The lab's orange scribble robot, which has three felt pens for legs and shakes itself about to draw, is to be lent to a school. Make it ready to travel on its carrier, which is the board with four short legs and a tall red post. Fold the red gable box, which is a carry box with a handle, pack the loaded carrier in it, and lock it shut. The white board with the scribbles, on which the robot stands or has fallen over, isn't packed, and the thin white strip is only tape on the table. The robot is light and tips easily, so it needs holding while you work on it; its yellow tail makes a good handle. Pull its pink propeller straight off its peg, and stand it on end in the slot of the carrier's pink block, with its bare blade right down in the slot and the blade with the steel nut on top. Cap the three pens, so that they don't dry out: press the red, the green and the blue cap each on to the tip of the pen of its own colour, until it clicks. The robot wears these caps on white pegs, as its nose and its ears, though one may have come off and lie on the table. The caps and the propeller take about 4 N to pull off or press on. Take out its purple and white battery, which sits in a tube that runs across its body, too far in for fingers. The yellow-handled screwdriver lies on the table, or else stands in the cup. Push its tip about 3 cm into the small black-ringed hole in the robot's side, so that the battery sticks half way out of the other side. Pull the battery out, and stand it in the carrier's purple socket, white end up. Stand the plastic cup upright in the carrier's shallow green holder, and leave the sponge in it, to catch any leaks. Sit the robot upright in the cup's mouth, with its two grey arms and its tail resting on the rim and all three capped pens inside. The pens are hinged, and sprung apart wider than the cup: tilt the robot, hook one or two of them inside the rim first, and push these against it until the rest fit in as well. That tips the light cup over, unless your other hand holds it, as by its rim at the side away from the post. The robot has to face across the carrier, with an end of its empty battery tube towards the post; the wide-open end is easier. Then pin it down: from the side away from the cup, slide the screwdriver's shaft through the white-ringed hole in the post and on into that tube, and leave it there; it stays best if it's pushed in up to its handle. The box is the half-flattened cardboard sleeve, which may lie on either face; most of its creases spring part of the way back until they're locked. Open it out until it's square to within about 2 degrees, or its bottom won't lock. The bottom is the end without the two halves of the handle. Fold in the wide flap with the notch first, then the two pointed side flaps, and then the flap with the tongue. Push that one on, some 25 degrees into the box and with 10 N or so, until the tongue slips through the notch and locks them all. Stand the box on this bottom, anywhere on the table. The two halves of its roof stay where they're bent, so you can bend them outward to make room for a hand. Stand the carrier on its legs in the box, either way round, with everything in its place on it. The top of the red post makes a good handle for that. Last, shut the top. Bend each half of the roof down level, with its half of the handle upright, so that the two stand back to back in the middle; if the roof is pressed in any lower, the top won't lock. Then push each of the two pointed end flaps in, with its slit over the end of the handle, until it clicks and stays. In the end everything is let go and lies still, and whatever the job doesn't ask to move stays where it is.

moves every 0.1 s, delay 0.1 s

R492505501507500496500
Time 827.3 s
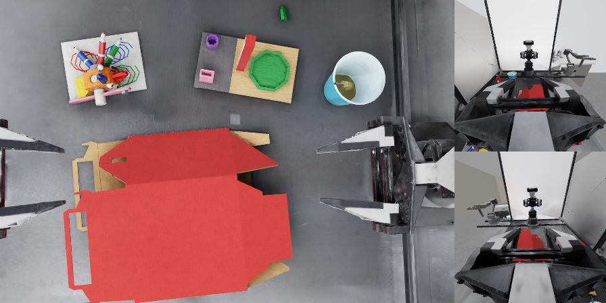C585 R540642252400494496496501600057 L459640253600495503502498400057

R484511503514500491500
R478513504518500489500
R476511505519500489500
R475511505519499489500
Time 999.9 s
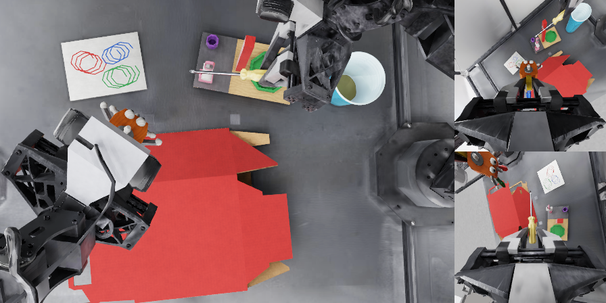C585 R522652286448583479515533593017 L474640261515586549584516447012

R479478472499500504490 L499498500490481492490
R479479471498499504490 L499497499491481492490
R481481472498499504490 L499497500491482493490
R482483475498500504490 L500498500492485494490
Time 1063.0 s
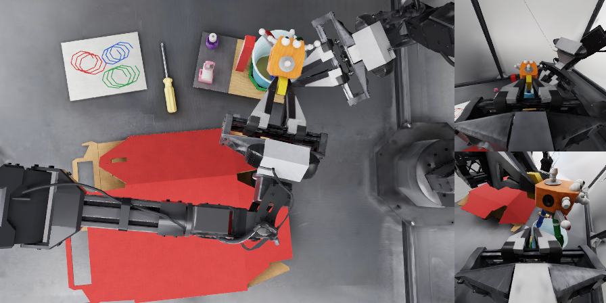C585 R539686292416539463454485588004 L532665290519517597598501481012

L500495492
L500494493
L500494493
L500494492
L500494492
L500495493
L500494493
L501495492
L501496493
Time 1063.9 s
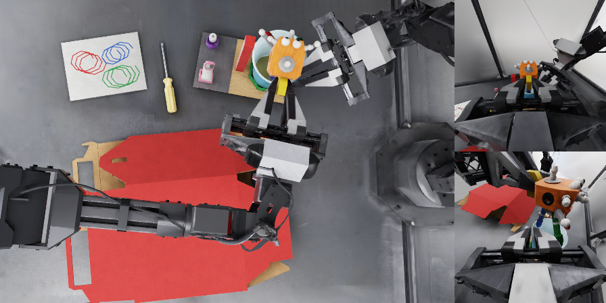C585 R539686292416539463454485588004 L532664290519518597598500481012

L500499496
L500499497
L500499497
L500499497
L500499497
L500499497
L500499497
L500500497
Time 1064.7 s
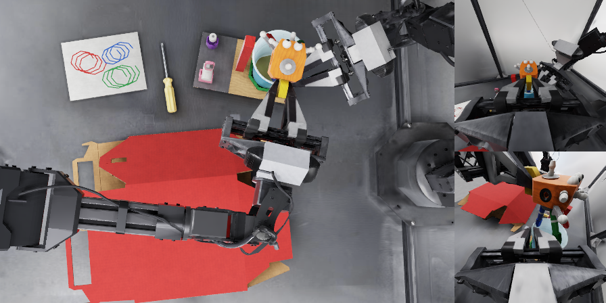C585 R539686292416539463454485588004 L532663289520518596598500480012

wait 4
L500503500
L500505497501500501490
L500507498
L501509498500500502490
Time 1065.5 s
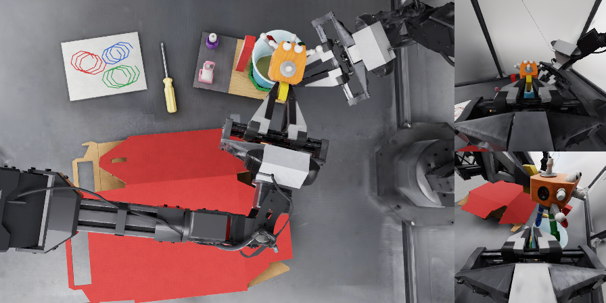C585 R539686292416539463454485588004 L532663288520518596598500480012

L501510499
L501513500499500501490
L501515500498500501490
L501516501
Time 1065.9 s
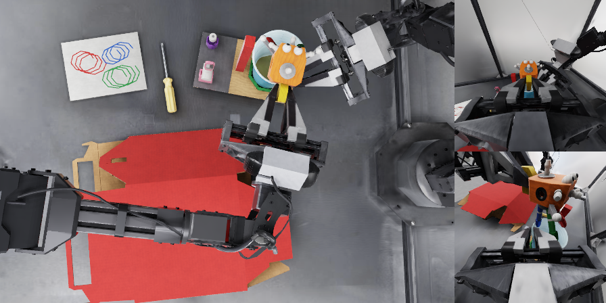C585 R539686292416539463454485588004 L532664287520518596598501479012

L501514501
L501512501
L501510501
L501510501
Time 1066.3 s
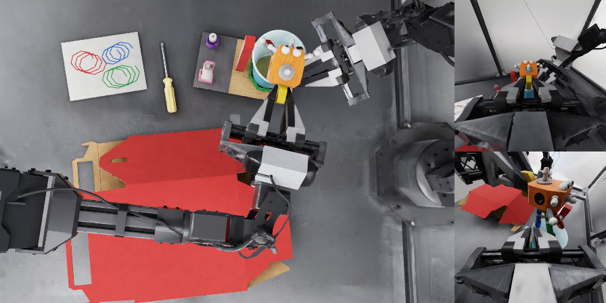C585 R539686292416539463454485588004 L532665287520519596598500479012

L501510501
L501510501
L502509501
L501509501
L501510501
L502509501
L502509501
L501510501
L501510501
L502509501
L501509501
L502509501
L502509501
L501509501
L502509501
L502509501
L502509501
R501502500 L502509501
L502509501
L501508501
L501509501
L501506501
L501506501
L501505501
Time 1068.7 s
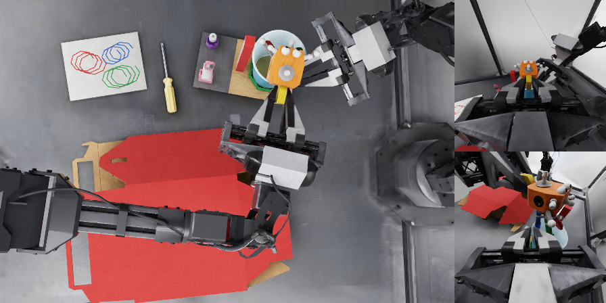C585 R539686292416539463454485588004 L532666287520519596598501479012

L501505501
L500504501
L500504501
L501507502499499501490
L501509502
L501511504499499502490
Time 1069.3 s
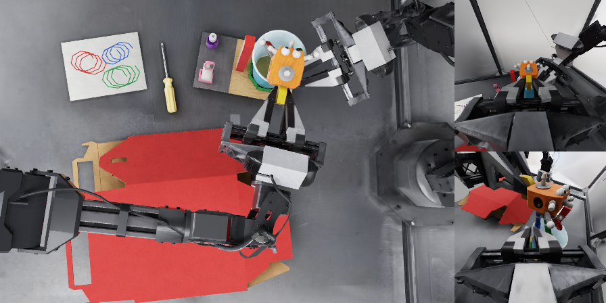C585 R539686292416539463454485588004 L532667287520520596598501479012

L500510506499498502490
L500511509498497502490
L500511510497497502490
L500511511497497502490
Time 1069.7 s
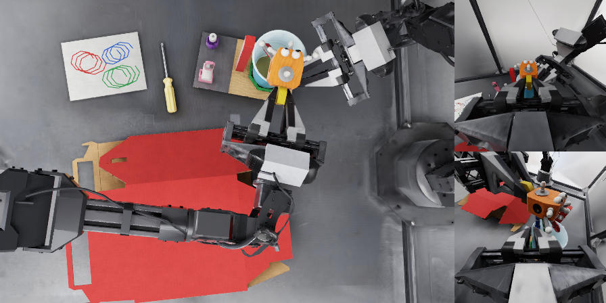C585 R539686292416539463454485588004 L533669287519522596598501480012

L500509512497497501490
L501511514497497502490
L500513516497496502490
L500514519497496502490
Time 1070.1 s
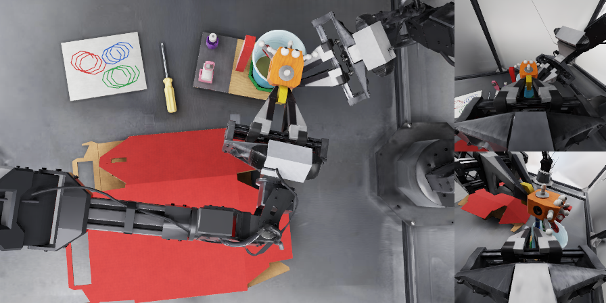C585 R539686292416539463455485588004 L533669288517525595598500482012

L500516521496496503490
L500518522496497503490
L500521524496497504490
R499501498 L500522526496498504490
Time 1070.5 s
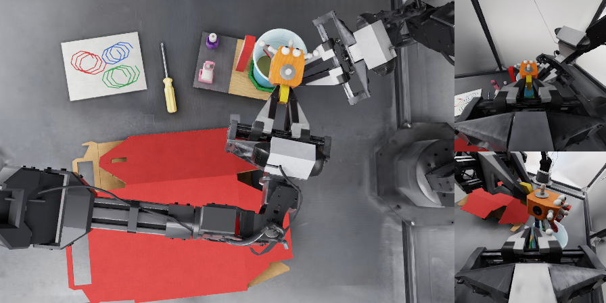C585 R539686293415539464455485588004 L534669288516527595599499484012

R499501498 L499524527495499504490
R498501497 L499525529495500504490
R498501496 L499524529495500504490
R498501496 L498517529497499503490
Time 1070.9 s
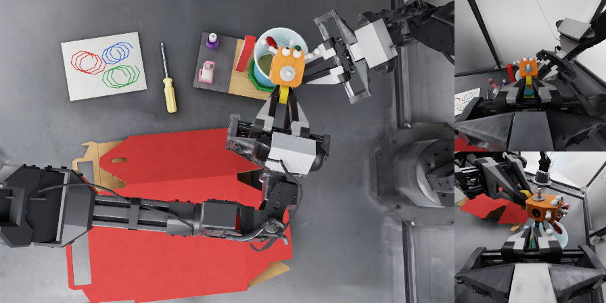C585 R539686293415539464456486589004 L534673289517530594598500482012

R498501496 L497513528498498502490
R498501496 L497513527498498502490
R498501496 L497511527498498502490
R498501496 L497510527498498502490
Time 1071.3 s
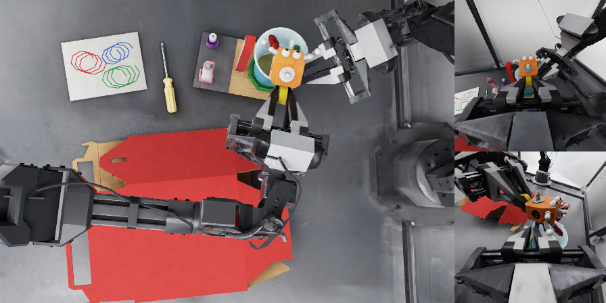C585 R539686293415539464456486589004 L534674289518531593598500481012

R498501496 L497510527498497502490
R498501496 L497509528499497502490
R498501496 L497510528499497502490
R498501496 L496507524499498502490
R498501496 L496505520498498502490
R498501496 L495503516498499502490
R498501496 L495501513498499502490
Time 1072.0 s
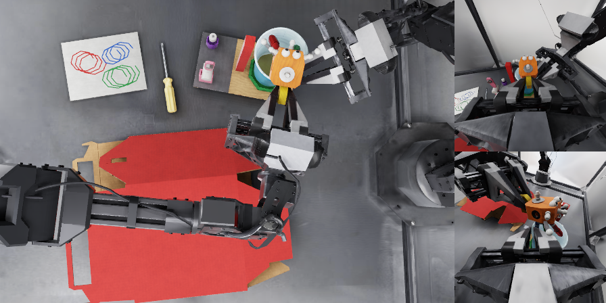C585 R539686293415539464456486589004 L534674289518532593598500481012

R498501496 L495499509
R498501496 L494497506498499502490
R498501496 L494496503
R498501496 L495493501498500501490
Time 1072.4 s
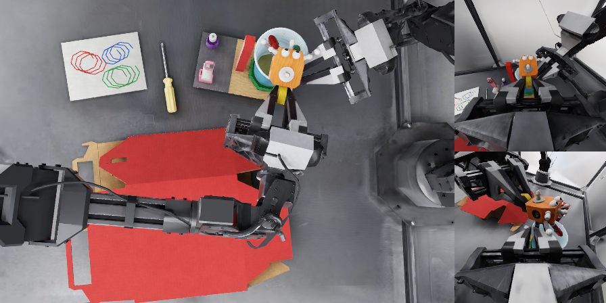C585 R539686293415539464456486589004 L534674289519533592598501480012

R498501496 L496490503497500501490
R498501496 L496488505496500501490
R498501496 L497486507495500501490
R498501496 L498483509494500500490
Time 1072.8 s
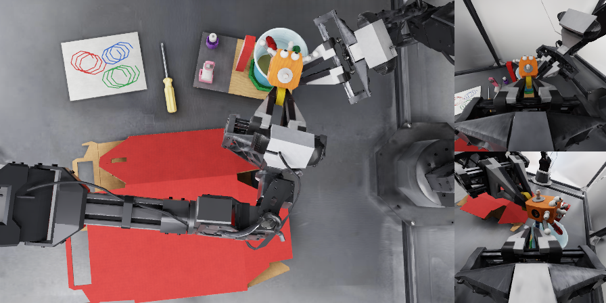C585 R539686293415539464456485589004 L533674288518537591598503479012

R498501496 L498482511494499499490
R498501496 L498482513495499499490
R498501496 L498482514496499499490
R498501496 L498483515496498499490
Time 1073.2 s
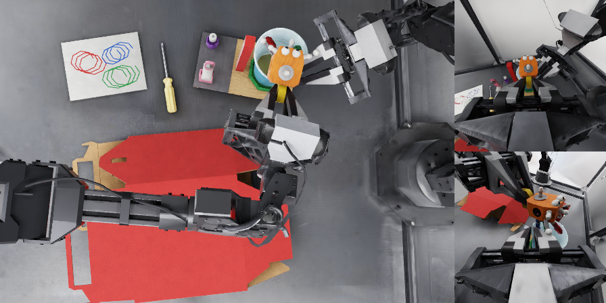C585 R539686293415539464456485589004 L533672289518543588598504478012

R498501496 L498485514497498498490
R498501497 L498488512498498498490
R498501497 L499492508
R498501497 L498492507
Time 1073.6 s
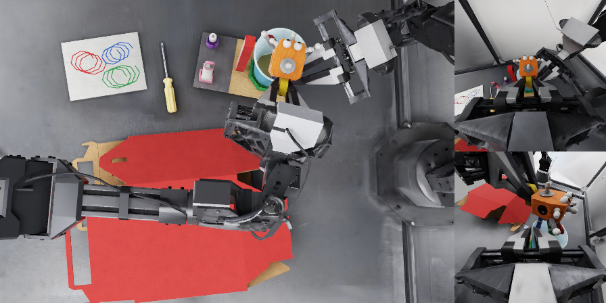C585 R539686293415539464456485589004 L533669291518546587598502479012

R498501497 L498494507
R498501497 L498494507
R498501497 L498494507
R498501497 L498494507
R498501497 L498494507
R498501497 L498494507
R498501497 L498494507
R498501497 L498494507
R498501497 L498494507
R498501497 L498494507
R498501497 L498495506
R498501497 L499494506
R498501497 L498495506
R498501497 L499494506
R498501497 L499495505
